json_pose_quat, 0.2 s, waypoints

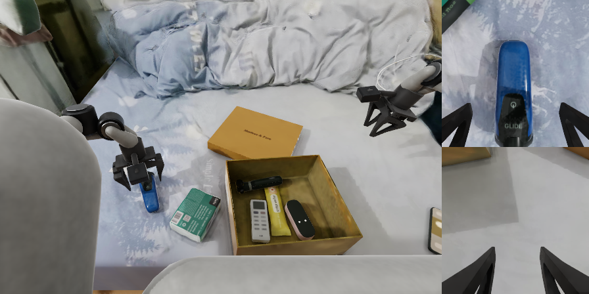R 540 -377 188, 2 26 -97, 100 -9 0, 42. L 433 278 78, -26 -9 -96, -39 92 2, 83. Base. Camera 65 59 602, 70 0 -72, 0 -100 0
{"right": {"position": [0.540, -0.377, 0.188], "rotation": [0.089, -0.732, -0.669, -0.097], "gripper": 0.042}, "left": {"position": [0.433, 0.278, 0.078], "rotation": [0.136, 0.199, -0.970, 0.020], "gripper": 0.083}, "base": [0.000, 0.000, 0.000]}

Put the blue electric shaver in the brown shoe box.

{"right": {"position": [0.541, -0.377, 0.189], "rotation": [0.087, -0.730, -0.671, -0.100], "gripper": 0.044}, "left": {"position": [0.436, 0.281, 0.040], "rotation": [0.141, 0.198, -0.970, 0.020], "gripper": 0.080}}
